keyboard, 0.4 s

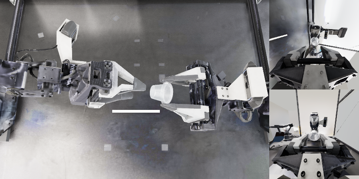R 60 454 124, -94 -34 0, 0 0 100, 47. L -9 439 124, 93 37 -1, 37 -93 0, 60. Camera 691, -1 96 28, 100 1 0

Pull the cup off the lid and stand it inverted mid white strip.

R> f1 x10 L> d1
